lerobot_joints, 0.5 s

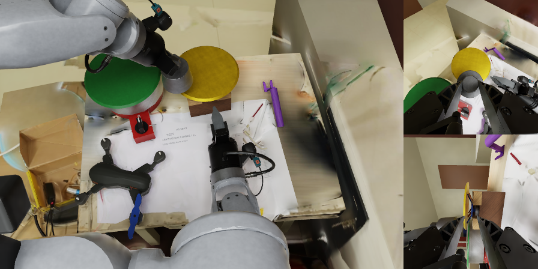R joints 67 72 -104 -89 107 -8 28, 417 -203 86, 100 9 -1, 0 -1 -100, 25. L joints -7 -79 22 -80 -117 42 17, 482 -119 211, 28 -38 -88, -79 -61 1, 31. Camera -19 -193 876, 44 3 -90, -8 -99 -7
{"right_j1.pos": 67.2, "right_j2.pos": 71.6, "right_j3.pos": -103.9, "right_j4.pos": -88.6, "right_j5.pos": 107.2, "right_j6.pos": -8.2, "right_j7.pos": 28.3, "right_grip.pos": 31, "left_j1.pos": -6.9, "left_j2.pos": -78.7, "left_j3.pos": 21.7, "left_j4.pos": -80.5, "left_j5.pos": -116.6, "left_j6.pos": 41.6, "left_j7.pos": 16.6, "left_grip.pos": 37}

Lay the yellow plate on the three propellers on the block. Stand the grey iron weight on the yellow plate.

{"right_j1.pos": 67.3, "right_j2.pos": 71.6, "right_j3.pos": -104.1, "right_j4.pos": -88.7, "right_j5.pos": 107.1, "right_j6.pos": -8.1, "right_j7.pos": 28.3, "right_grip.pos": 32, "left_j1.pos": -1.5, "left_j2.pos": -96.1, "left_j3.pos": 22.6, "left_j4.pos": -54.6, "left_j5.pos": -113.7, "left_j6.pos": 44.3, "left_j7.pos": 9.3, "left_grip.pos": 0}
